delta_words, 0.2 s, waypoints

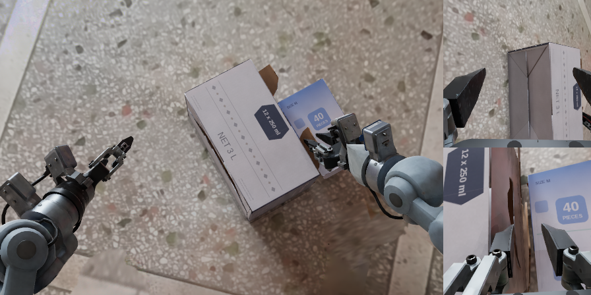R 186 1190 315, -43 77 47, 86 20 46, 29. L -189 1077 263, 34 66 67, 65 -68 33, 82. Camera 1329, 0 97 24, 100 0 0

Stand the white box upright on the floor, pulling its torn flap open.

R left 4 down 5 away 1 tipaway 0 close 29 L right 3 down 1 tipaway 0 close 1
